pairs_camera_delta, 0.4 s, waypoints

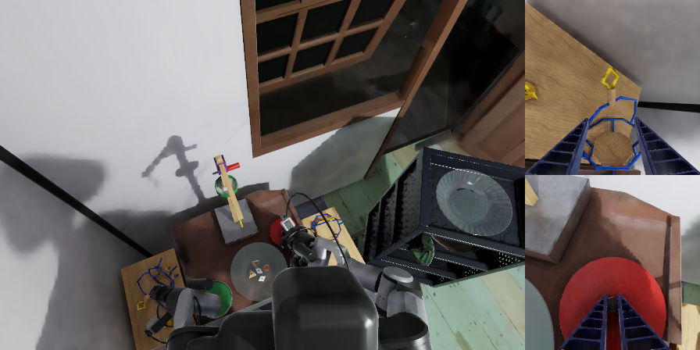R 92 235 1327, -42 -19 89, 79 -55 25, 14. L -388 449 1128, -73 26 64, -56 -76 -33, 54. Camera 1342, -1 -46 -89

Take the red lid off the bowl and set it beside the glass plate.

R: position x=-1 y=+8 z=+15 rotation rx=+0.0 ry=-0.3 rz=-0.6 grip=-14 | L: position x=+0 y=+0 z=+0 rotation rx=+0.0 ry=+0.0 rz=+0.1 grip=+1
